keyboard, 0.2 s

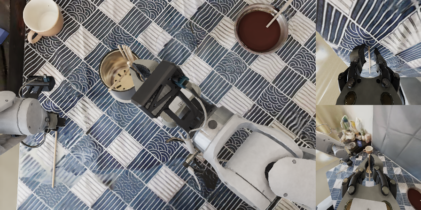R -49 480 113, -75 21 62, 64 0 77, 3. L -314 853 44, 0 100 0, 100 0 -2, 22. Camera 866, -2 99 11, 100 2 0

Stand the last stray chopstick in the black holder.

R> x3 L> x9
